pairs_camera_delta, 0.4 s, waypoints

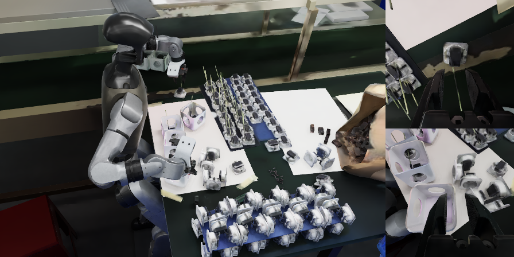R -12 110 1099, 29 -2 96, 93 27 -27, 25. L -60 -207 1480, 8 76 65, -97 -8 21, 29. Camera 933, 1 -73 -69

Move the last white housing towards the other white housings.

R: position x=-2 y=+23 z=+24 rotation rx=+0.1 ry=-1.1 rz=-0.3 grip=+1 | L: position x=+0 y=+0 z=+0 rotation rx=+0.0 ry=+0.0 rz=+0.1 grip=-1
